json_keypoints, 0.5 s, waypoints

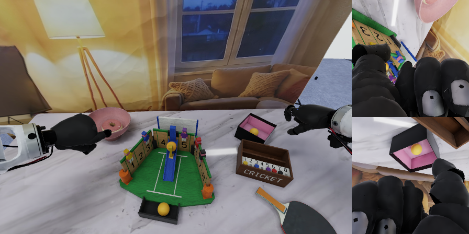R 543 -408 204, 15 20 -97, -93 36 -7, 45, tips -64 -104 192, -53 -160 205, -50 -116 104, -25 -109 113, -14 -106 107. L 474 238 227, 30 -18 -94, 72 -60 35, 30, tips -23 119 209, -9 146 209, -23 116 122, -2 109 119, 11 106 111. Camera 164 -9 619, 72 1 -69, 0 -100 -2
{"right": {"points": [525.2, -431.7, 320.4, 572.7, -419.0, 206.3, 512.6, -396.0, 202.0], "thumb": [-63.8, -103.6, 192.0], "index": [-52.6, -159.9, 205.4], "middle": [-49.9, -116.0, 103.8], "ring": [-25.5, -108.8, 112.9], "little": [-14.1, -106.5, 107.4]}, "left": {"points": [438.5, 259.9, 339.2, 492.4, 222.8, 235.5, 456.3, 252.9, 218.1], "thumb": [-22.6, 118.5, 208.6], "index": [-9.3, 146.0, 208.8], "middle": [-23.3, 116.4, 121.8], "ring": [-2.4, 109.5, 119.3], "little": [11.2, 106.1, 111.4]}}

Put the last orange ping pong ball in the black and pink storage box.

{"done": true}
